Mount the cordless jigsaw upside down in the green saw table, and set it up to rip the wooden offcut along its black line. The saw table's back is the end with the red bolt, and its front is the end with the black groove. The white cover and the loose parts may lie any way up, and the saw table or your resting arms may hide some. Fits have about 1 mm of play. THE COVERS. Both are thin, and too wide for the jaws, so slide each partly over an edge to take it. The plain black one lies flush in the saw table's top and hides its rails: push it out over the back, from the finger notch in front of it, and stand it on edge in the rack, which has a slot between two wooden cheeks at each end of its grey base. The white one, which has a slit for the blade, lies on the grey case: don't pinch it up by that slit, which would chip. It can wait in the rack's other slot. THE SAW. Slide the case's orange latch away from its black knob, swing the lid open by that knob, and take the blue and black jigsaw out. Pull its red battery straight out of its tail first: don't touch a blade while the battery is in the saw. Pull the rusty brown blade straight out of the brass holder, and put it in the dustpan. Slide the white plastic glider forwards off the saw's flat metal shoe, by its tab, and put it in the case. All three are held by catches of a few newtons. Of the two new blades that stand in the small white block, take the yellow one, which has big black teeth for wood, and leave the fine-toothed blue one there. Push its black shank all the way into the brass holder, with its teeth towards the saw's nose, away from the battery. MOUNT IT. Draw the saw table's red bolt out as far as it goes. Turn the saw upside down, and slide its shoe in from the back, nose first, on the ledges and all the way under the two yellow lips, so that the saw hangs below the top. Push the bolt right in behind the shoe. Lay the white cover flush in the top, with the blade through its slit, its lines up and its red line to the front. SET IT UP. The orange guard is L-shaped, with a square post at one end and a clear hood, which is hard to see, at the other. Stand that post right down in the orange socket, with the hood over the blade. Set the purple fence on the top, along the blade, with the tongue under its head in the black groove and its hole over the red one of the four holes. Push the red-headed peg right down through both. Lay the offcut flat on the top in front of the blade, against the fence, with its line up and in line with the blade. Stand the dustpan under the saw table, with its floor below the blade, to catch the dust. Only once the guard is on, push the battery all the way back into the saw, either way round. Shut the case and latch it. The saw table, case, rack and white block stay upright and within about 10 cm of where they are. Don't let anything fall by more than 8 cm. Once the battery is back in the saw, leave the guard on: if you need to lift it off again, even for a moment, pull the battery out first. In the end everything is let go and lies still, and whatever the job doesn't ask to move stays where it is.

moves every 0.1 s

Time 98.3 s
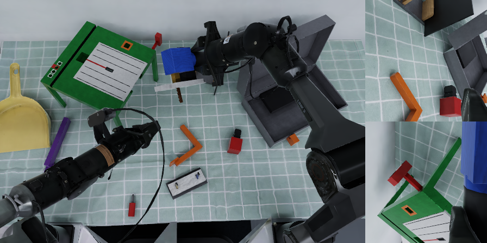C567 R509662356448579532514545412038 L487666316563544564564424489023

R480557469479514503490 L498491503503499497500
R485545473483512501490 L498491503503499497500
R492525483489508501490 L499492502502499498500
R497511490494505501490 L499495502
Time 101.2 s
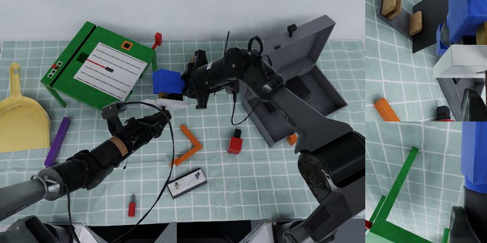C567 R504676347451584523502528404038 L494667323565535567559421484016

L501503500500500500478
L501502500500500500491
L500502500
L500502500
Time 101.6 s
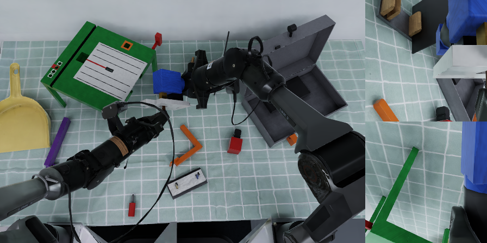C567 R505676347451584523502528404038 L494668324565535568559421483002

L500502499
L500502499
L499502500
L499502500
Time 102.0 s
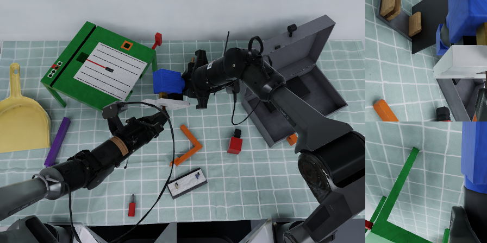C567 R505676347451584524502528404038 L494668324565534568559421483002

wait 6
L501504495498500501499
L501506490497499501499
L502509487496499501499
L502512484495499501499
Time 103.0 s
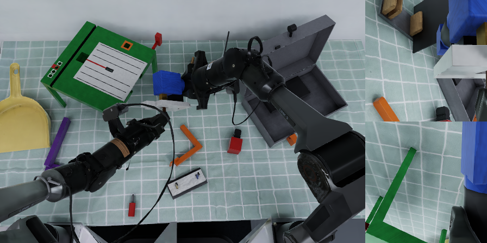C567 R505676346451584522505528404038 L495668323564535569559421485002

R500499501 L502513481495500502499
R499498502 L502515479494501502499
R499497504500503502490 L502511472496502503499
R500495506501503502490 L501507465498503503499
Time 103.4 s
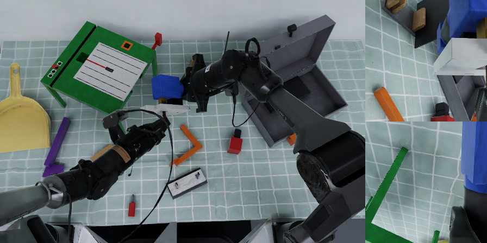C567 R504677345452585521505527404038 L495670318563536569559420488002

R501495508501504502490 L501507469499504503499
R500497503 L499502484
R501502496500497498490 L501494495
R502505494499496498490 L502490497
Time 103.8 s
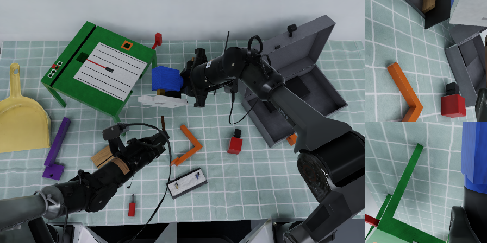C567 R504675348450583525499528404038 L494674313562540567562422489002

R502504495499497498490 L503490498
R502504495499497498490 L503490498
R502504496 L502492499
R502503497 L501494499
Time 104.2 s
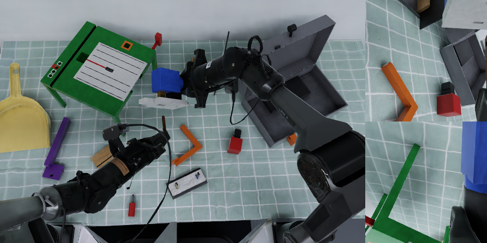C567 R504675347450583523502528404038 L495672312564539567561421488002

R501503498 L501496500
R501502499 L501498500
R501502499
hold
hold
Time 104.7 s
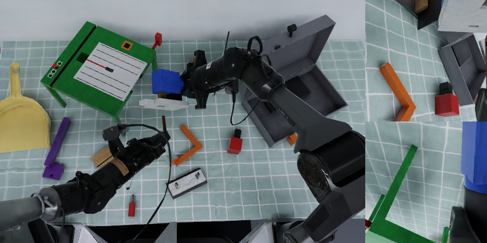C567 R504676347450584523502527404038 L495671312564538567560421487002

hold
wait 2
L505500489498502499499
L509501477497504499499
L521495463488512498499
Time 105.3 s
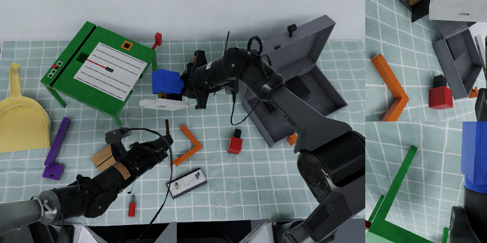C567 R504676347451584523502527404038 L498670308567538564558420487002

L530491454479519499499
L522485444471522508499
L508481438468523517499
L475483458474510525499
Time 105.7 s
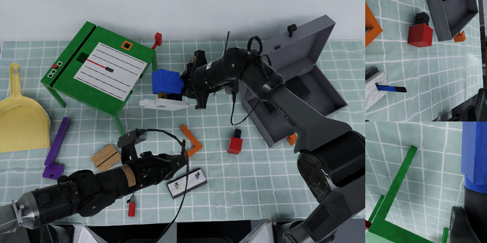C567 R504676347451584523502527404038 L505664294575552540559419495002

L470493476483503520499
L451495497489491524499
L441493520496480524499
L431488535499471524499
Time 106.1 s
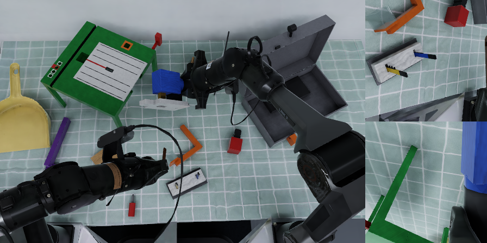C567 R504676347451584523502527404038 L494658288561574530575434508002

L429488550502465522499
L431489556503464520499
L436495561500464516499
L440502564496465514499
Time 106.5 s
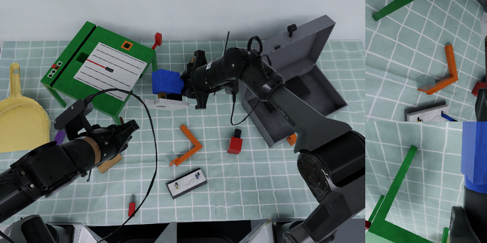C567 R504676347451584523502527404038 L471652307528581551576449539002

L440509562493466511499
L438512558491467510499
L433513551491468508499
L431513546490469507499
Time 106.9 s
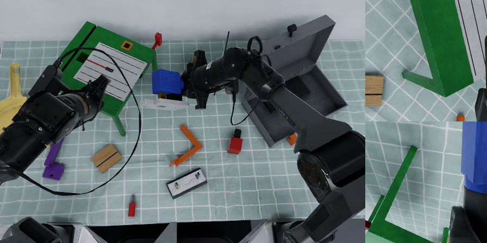C567 R504676347451584523502527404038 L452654327502586551560458568002

L427515539490471505499
L425516533489471504499
L422516525489472503499
L420516519489472502499
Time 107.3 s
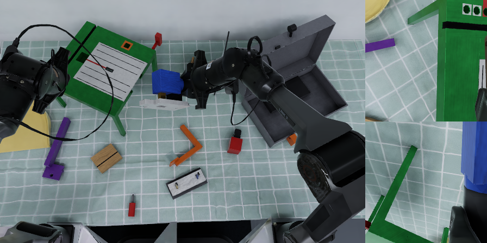C567 R504676347451584523502527404038 L428657339485590542537466587002

L419517512489473501499
L418518507490473500499
L420523499489474499499
L422528493488475498499
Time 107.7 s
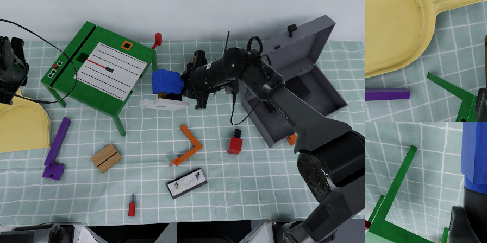C567 R504676347451584523502527404038 L402661342475592529510473596002

L435545488486479497499
L447560486484482496499
L467573483482487496499
L482580480481490496499
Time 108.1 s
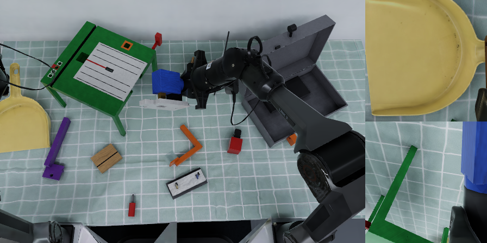C567 R504676347451584523502527404038 L387678339475596510492488599002

L493575480484493496499
L495567482488495498499
L495557487493497499499
L495552491495498500499
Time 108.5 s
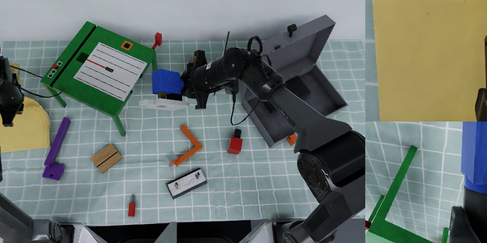C567 R504676347451584523502527404038 L387698336478598500489498599002

L495542493497498501499
L496534493497498501499
L496522492497498501499
L497513491496498500499
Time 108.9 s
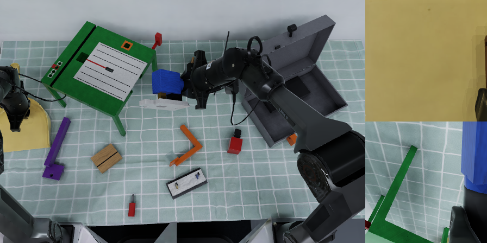C567 R504676347451584523502527404038 L387707336478597500489497599002

L497508490496498500499
L497507490496498500499
L497507490496498500520
L497507490496498500520
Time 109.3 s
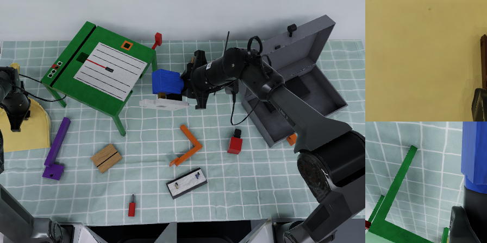C567 R504676347451584523502527404038 L387707336478597500489497599007

L497506491496498500513
L498504494497499501500
L498502496
L499501497
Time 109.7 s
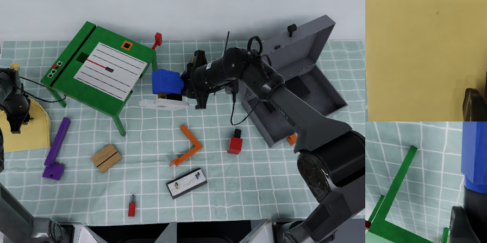C567 R504676347451584523502527404038 L386709335477597498488499599020

L500500498
hold
hold
hold
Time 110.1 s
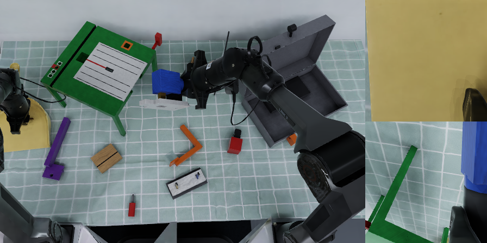C567 R504676347451584523502527404038 L386709334477597497488500599020

hold
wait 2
R499492509505495501490 L503487501501501499522
R498485518510490502490 L506473502501502499522
R496472532519482503490 L508450509506513498512
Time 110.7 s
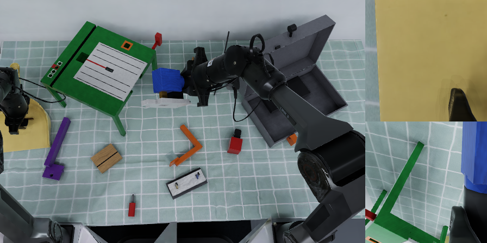C567 R504674348450583524507532405038 L386707333477597495488502599041

R494463542525477504490 L508431518512523496500
R494458543529474503490 L509420521516533497500
R495457541531474502490 L510415519518537499500
R496464532527478501490 L516415515519540502500
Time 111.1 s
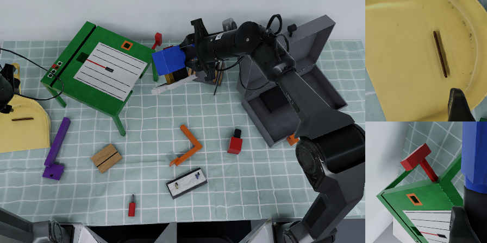C567 R503660364438570535530562428038 L389682339482597517523487596042

R497470525522482500490 L522416513520541504500
R497483514513489500490 L540428516520541503500
R497492506505494501490 L556440519520541502500
R497498501 L571459520517537498500
